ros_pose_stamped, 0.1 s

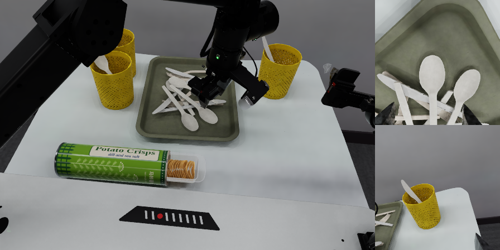R 242 -293 202, 98 5 -18, 1 -98 -22, 88. L 328 -62 71, 8 10 -99, -79 61 0, 56. Camera -166 -13 507, 68 0 -73, 4 -100 3
right_pose: {position: {x: 0.2422, y: -0.2934, z: 0.2024}, orientation: {x: -0.764, y: 0.068, z: -0.636, w: 0.087}}
right_gripper: {position: 0.0878}
left_pose: {position: {x: 0.3281, y: -0.0620, z: 0.0715}, orientation: {x: -0.440, y: 0.896, z: 0.027, w: 0.056}}
left_gripper: {position: 0.0558}

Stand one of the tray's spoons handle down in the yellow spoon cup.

left_pose: {position: {x: 0.3287, y: -0.0621, z: 0.0715}, orientation: {x: -0.441, y: 0.895, z: 0.027, w: 0.059}}
left_gripper: {position: 0.0538}
